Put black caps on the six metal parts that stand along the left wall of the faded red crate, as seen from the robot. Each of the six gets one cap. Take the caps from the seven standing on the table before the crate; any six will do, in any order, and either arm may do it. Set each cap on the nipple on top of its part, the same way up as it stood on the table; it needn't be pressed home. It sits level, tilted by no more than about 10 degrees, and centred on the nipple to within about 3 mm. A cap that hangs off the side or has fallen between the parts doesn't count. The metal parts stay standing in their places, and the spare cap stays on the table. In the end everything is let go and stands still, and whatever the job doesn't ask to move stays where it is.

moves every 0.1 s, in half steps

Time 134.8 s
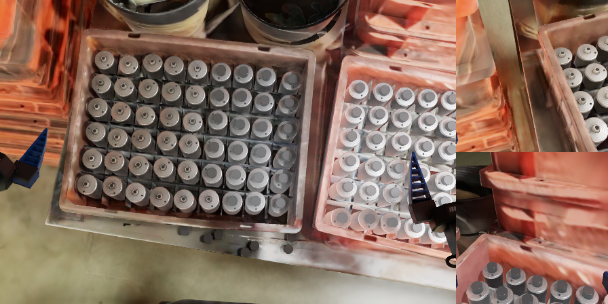C580 R582698287481527594598498520101e564683163 L426700296526559576594501467101e405680183

L509504494501512506460
L517508486501522512460
L518510481499524515460
L521510483501526514461
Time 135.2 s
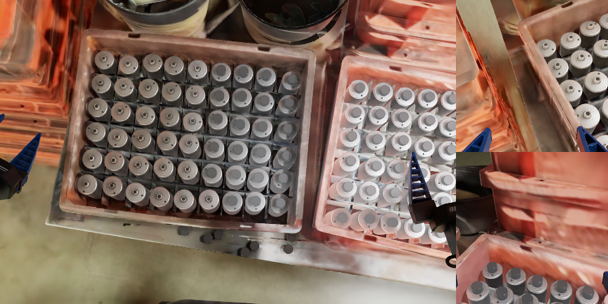C580 R582698287481527594598498520101e564683163 L428702294532561573589508455056e403678182

L521510483501526514473
L519510483499526515489
L521510483499526515500
L520510481499526515500
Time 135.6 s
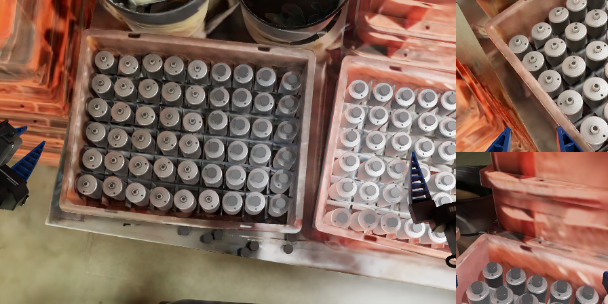C580 R582698287481527594598498520101e564683163 L433703290539564566575518437029e398674183

L520512481501526514500
L521510483501526514500
L521510483499526515500
L521510483500528516500
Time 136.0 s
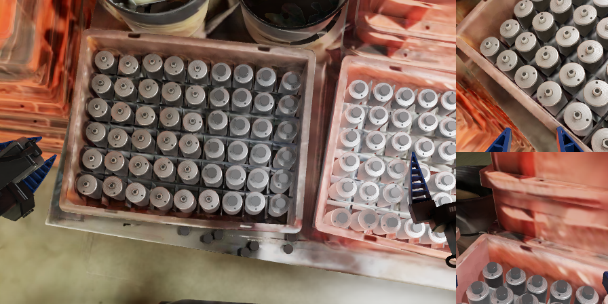C580 R582698287481527594598498520101e564683163 L437706286544569558559526424029e395671184

L521508483501528514500
L522508482501526514500
L521510483501526514500
L521508483501528514500
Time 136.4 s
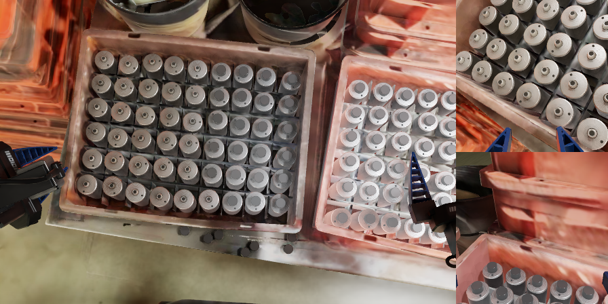C580 R582698287481527594598498520101e564683163 L441708282547573550540533414029e391668187

L521508483499526515500
L521508483502526516500
L521508483502528516500
L521510483501528514500e476474528
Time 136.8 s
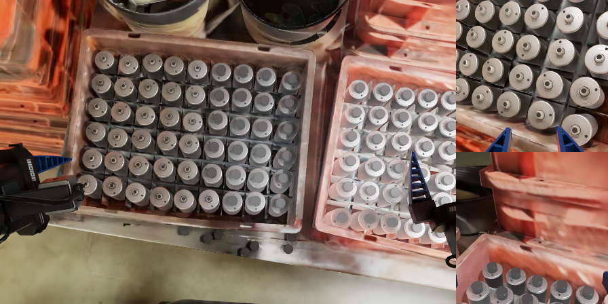C580 R582698287481527594598498520101e564683163 L446709279548578541518536409029e388665192

L521508485501528514500e474472531
L521508483501526514500
L521508483502528516500
L521510483502528516500
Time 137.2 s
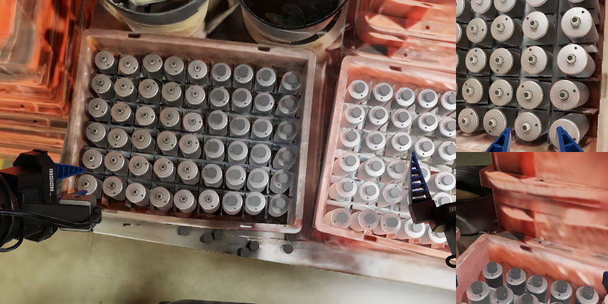C580 R582698287481527594598498520101e564683163 L450711275546583532496538408029e384661199

L521508485501526514500e479472542
L519508483501526514500e480466546
L519508483502528516500
L521508485502528516500
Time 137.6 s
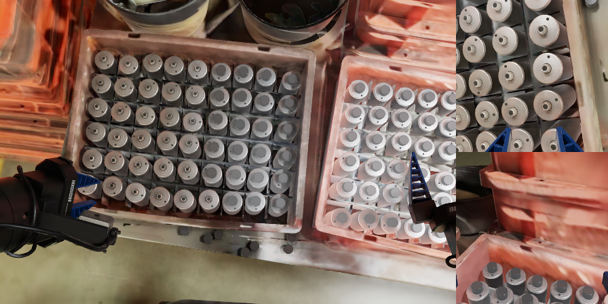C580 R582698287481527594598498520101e564683163 L454713271543587524474537411029e381656208

L521508485502528516500
L519508485503528514500e492474553
L519506485503528514500e493468557
L517508484502528516500
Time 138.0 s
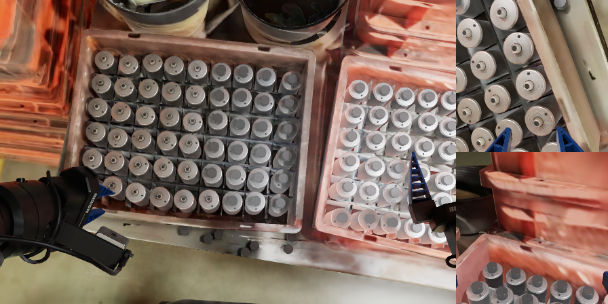C580 R582698287481527594598498520101e564683163 L458715268537591517453534418029e380653219

L521508485502528516500
L523506486501528514500e513492561
L523506486503528514500e513484563
L517506486504526516500
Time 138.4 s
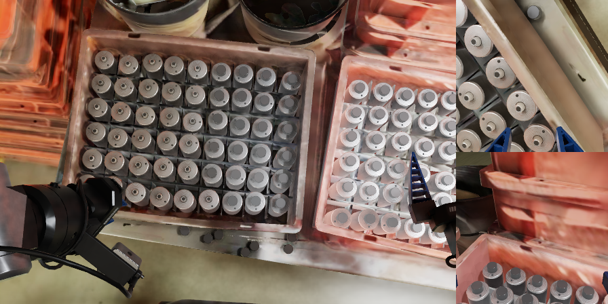C580 R582698287481527594598498520101e564683163 L462717264529595511435528430029e383653231

L519508483501526514500
L523508484501528514500e529500559
L521508487501528514500e532492564
L518506490503526514500
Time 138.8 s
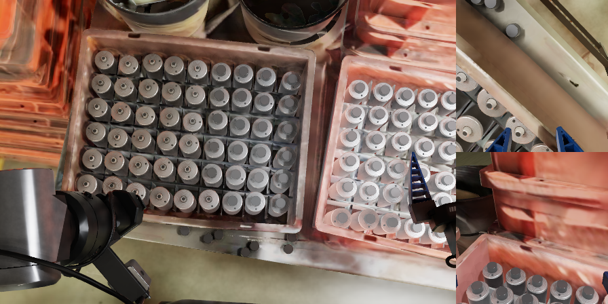C580 R582698287481527594598498520101e564683163 L465719261521598507420521444029e389654242

L513502493502516508500
L512502491502516508500e522486540
L512506489500518510500e527474553
L513504493502518510500
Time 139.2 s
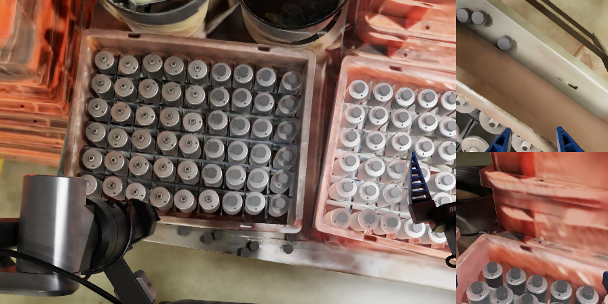C580 R582698287481527594598498520101e564683163 L468720259515599505412516455029e394652250

L513504493502516508500
L513504493502516508500
L509504494502514508500e531474542
L507504494502512508500e527474537
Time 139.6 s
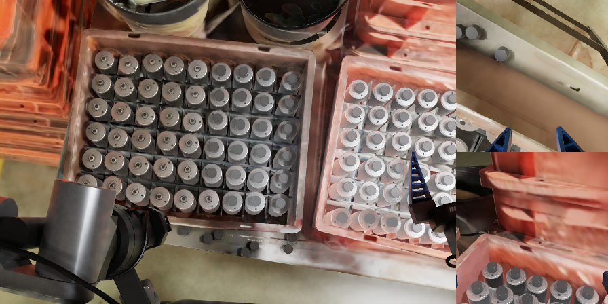C580 R582698287481527594598498520101e564683163 L470721257510599505407512464029e400649257

L507504496500512508500
L509502496499510506500
L507502496501510504500
L505502495501510506500e523472527
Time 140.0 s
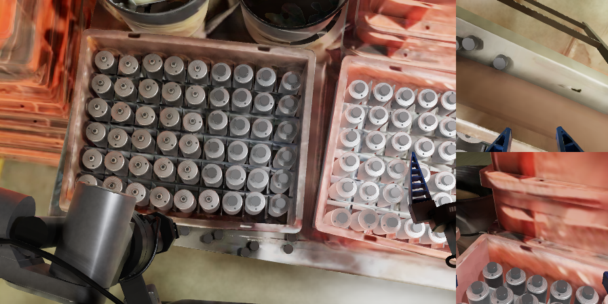C580 R582698287481527594598498520101e564683163 L472721256507600504405508471029e405648262

L505502495501508506500e528466530
L506502499501508504500
L505502497501508504500
L507502494501510506500e530476524
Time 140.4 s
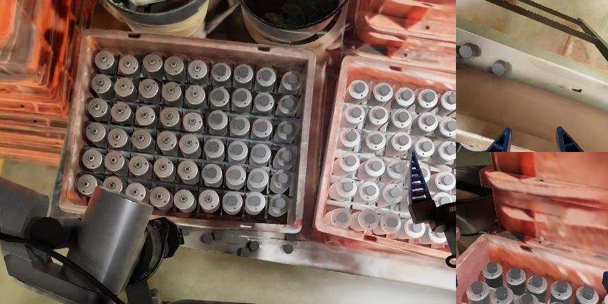C580 R582698287481527594598498520101e564683163 L473722254504600504403504477029e410644266

L507504494501510506500e533466527
L506502499501510506500
L505502497499508504500
L505502497501508504500
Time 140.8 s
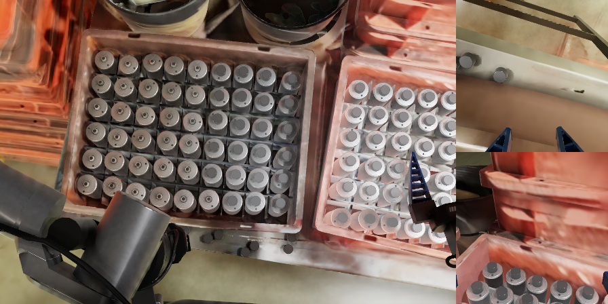C580 R582698287481527594598498520101e564683163 L474722253500600505401501483029e415640270

L501502498501506504500e529464518
Le520462516
L498498507
hold
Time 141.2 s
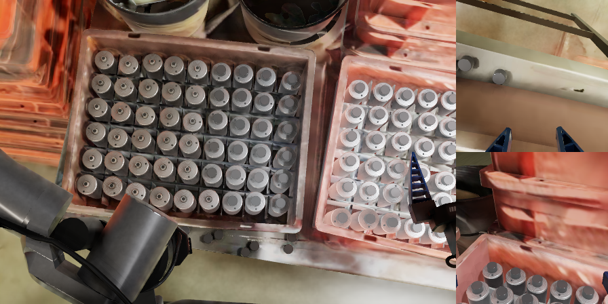C580 R582698287481527594598498520101e564683163 L474723253499600505401500485029e419636272

hold
hold
L505512503502500501500e511508504
L514544509507506504500e539530509
L526580514514514509500e571554512
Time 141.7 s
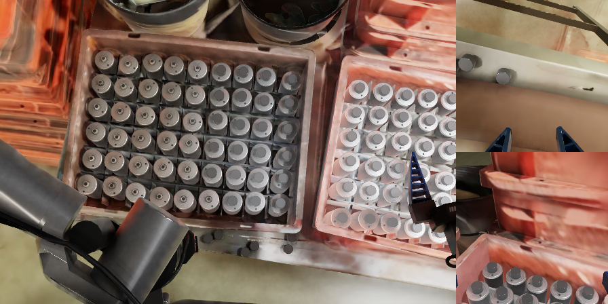C580 R582698287481527594598498520101e564683163 L477729255498600510401499488029e424640273

L530602513519520512500e592570507
L535602508523526511500e596570498
L532582505522526507500e584560490
L522550499515518505500e553538489
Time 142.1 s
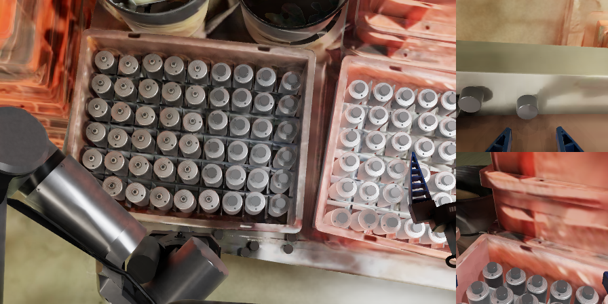C580 R582698287481527594598498520101e564683163 L484747258495596526400494504029e440652273

L508520498507506502500e523516494
L501506498
hold
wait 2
L502504501499500502500
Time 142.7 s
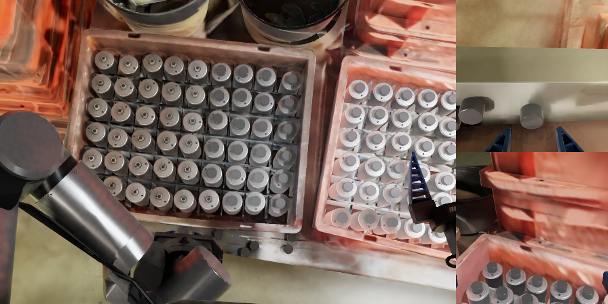C580 R582698287481527594598498520101e564683163 L484748258494596527400492506029e443654272

L502506501498500507500
L502506501498500507500
L503506503498500507500e528486504
L503508503498500507500e530482505
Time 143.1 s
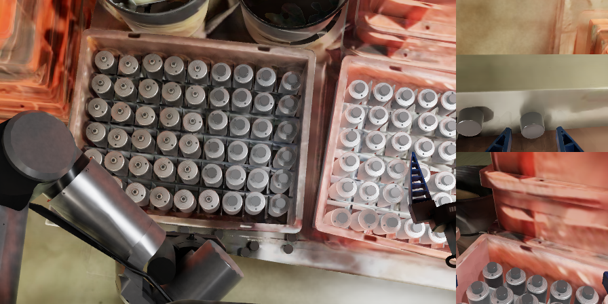C580 R582698287481527594598498520101e564683163 L485750258490596525401488505029e446653272

L503504505
L499506502
L499508502
L499508502
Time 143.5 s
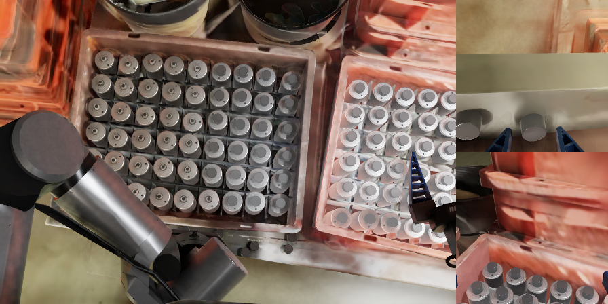C580 R582698287481527594598498520101e564683163 L485751259488596525401487505029e449652273

L500508500
L498510500e506498501
L500510502
L499506504
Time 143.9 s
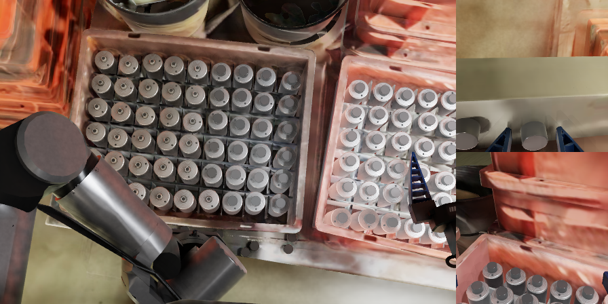C580 R582698287481527594598498520101e564683163 L485753259488596525401487506029e449652273

hold
hold
hold
hold
L500500500499500502470
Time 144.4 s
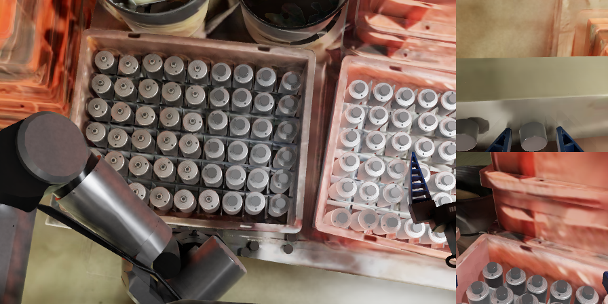C580 R582698287481527594598498520101e564683163 L484754259488596525401486506022e449653273

L500500500499500502470
L502498500500500500484
L502498500500500498485
L502498501500500500486
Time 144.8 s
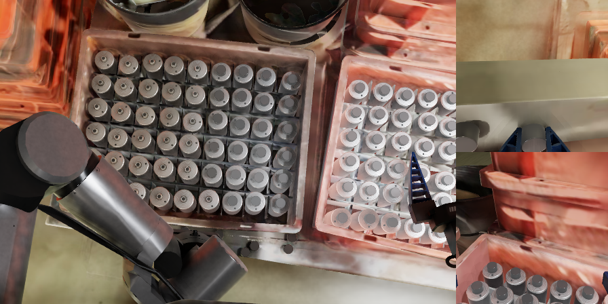C580 R582698287481527594598498520101e564683163 L484754259488596524401486506015e450652273

L500498502502500500486
L502466493500500500490
L503436485
L486412491494486493490
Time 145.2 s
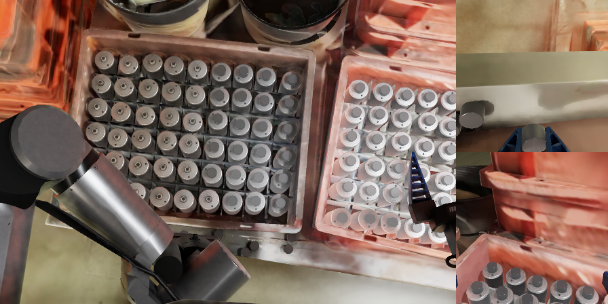C580 R582698287481527594598498520101e564683163 L484745256488597522401487504015e448647274

L464402494488474486490e436406524
L455398501488468486490e422388517
L459396500488470486490
L457408527494468491490
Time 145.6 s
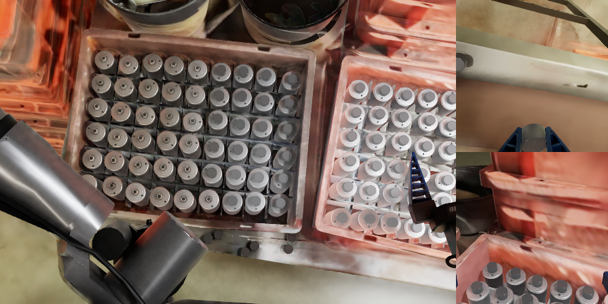C580 R582698287481527594598498520101e564683163 L475725255492599511402494483015e432629276

L453420552499464496490
L474454539502478500490e461436485
L495486514e499466496
hold
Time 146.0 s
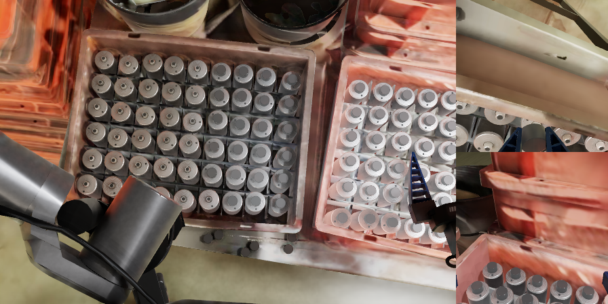C580 R582698287481527594598498520101e564683163 L470717261492599510405495471015e424618274

hold
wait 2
L497500505500494500490e493500498
L490506517498472500490e487506497
L480512529498446500490e478516495
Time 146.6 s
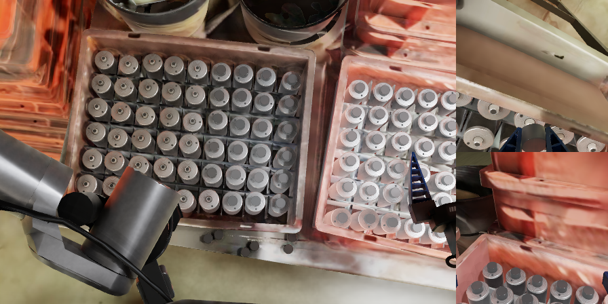C580 R582698287481527594598498520101e564683163 L469718263490599508410495457015e422619273

L469518540499424502490e471524492
L455522544498406507490e467528491
L446524542496396509490e464532488
L439526537496394509490e464532486
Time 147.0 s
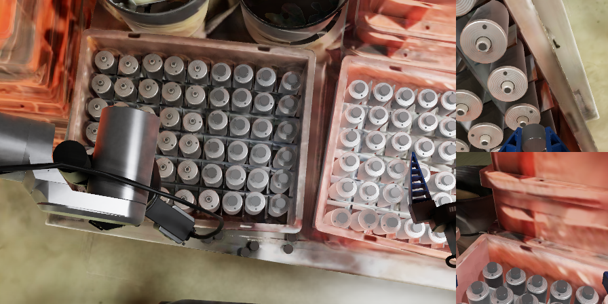C580 R582698287481527594598498520101e564683163 L461722271484599499451491413015e417624272

L435526528496396511490e463528484
L437522519495402514490e467526483
L446518513495418514490e472524486
L457514508496436511490e478518487
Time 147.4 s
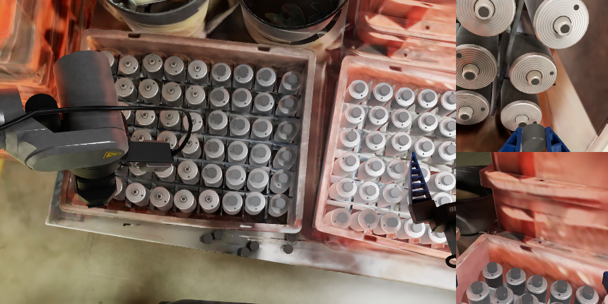C580 R582698287481527594598498520101e564683163 L448727276481597482526488404015e410629268

L472508503497462505490e486510491
L488502501499486502490e493502496
hold
hold
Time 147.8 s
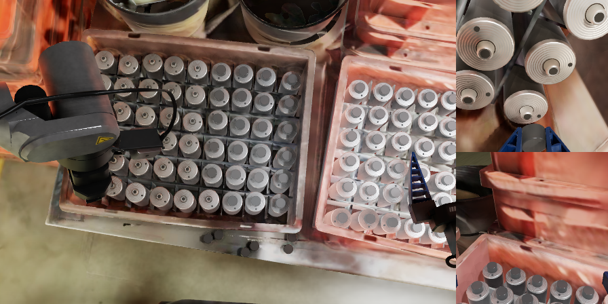C580 R582698287481527594598498520101e564683163 L445728276482596480537487408015e408630268

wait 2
L498504500
L498508500
L498510500
L498510500e510482506
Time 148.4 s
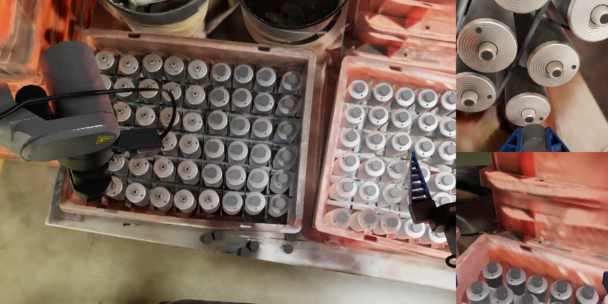C580 R582698287481527594598498520101e564683163 L445729276482596479537487408015e408631268

L498510500e512476507
L497506503
L498506500
L500508500
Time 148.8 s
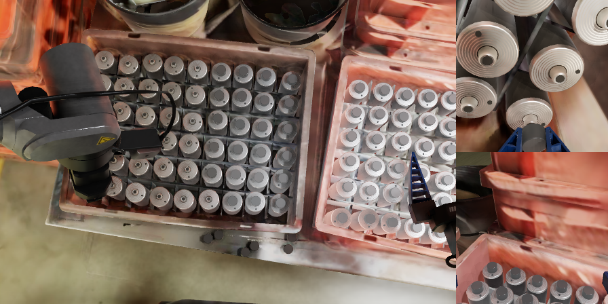C580 R582698287481527594598498520101e564683163 L445730276482596479537487408015e410628269

L498510500
L498512499e507494502
L500512498e507494504
L500508500
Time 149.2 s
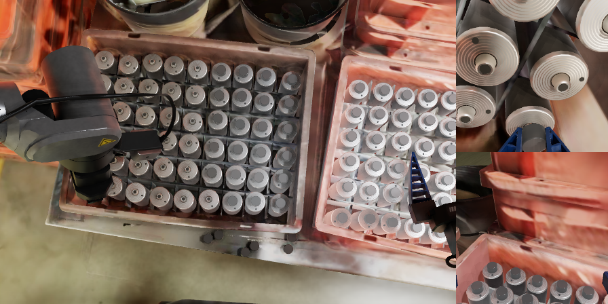C580 R582698287481527594598498520101e564683163 L445732276481596479537487408015e411628269

L500506500
hold
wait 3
L500500500500500500514
L500500500500500500509
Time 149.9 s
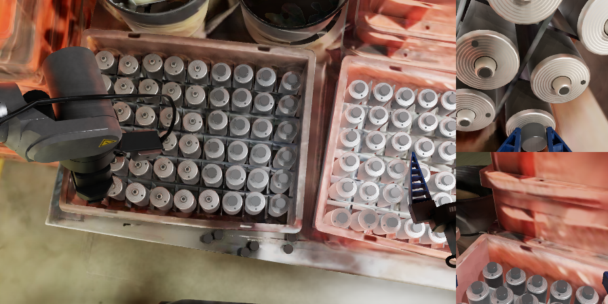C580 R582698287481527594598498520101e564683163 L445733276482596479537487408017e412628270

L500500500500500500506
hold
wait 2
L506472507
L512442514
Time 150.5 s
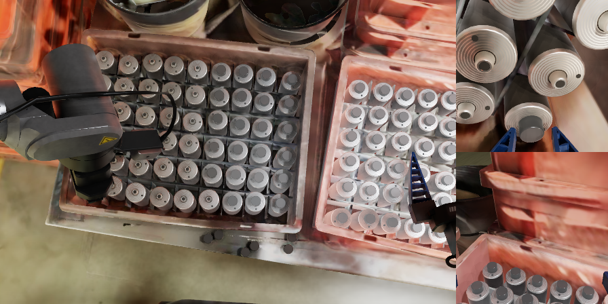C580 R582698287481527594598498520101e564683163 L445731276481596479537487408024e412628270

L537426493501516496500
L560426465501532494500
L541456472501522496500e520462506
L513486495502508500500e511478504
